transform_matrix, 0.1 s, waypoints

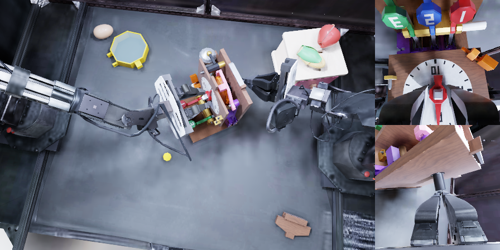R 141 -132 141, 31 87 -38, 56 16 81, 0. L 83 -26 135, 47 -72 -51, 86 50 8, 22. Camera -128 -18 718, 23 4 -97, 13 -99 -1
right matrix: -0.768 0.560 0.311 0.141 0.468 0.158 0.870 -0.132 0.438 0.813 -0.383 0.141; gripper: 0.000
left matrix: -0.197 0.860 0.472 0.083 0.477 0.504 -0.720 -0.026 -0.856 0.083 -0.510 0.135; gripper: 0.022

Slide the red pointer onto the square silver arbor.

right matrix: -0.768 0.560 0.311 0.141 0.467 0.156 0.871 -0.132 0.439 0.814 -0.381 0.141
left matrix: -0.201 0.863 0.462 0.082 0.476 0.499 -0.724 -0.026 -0.856 0.074 -0.512 0.134; gripper: 0.041
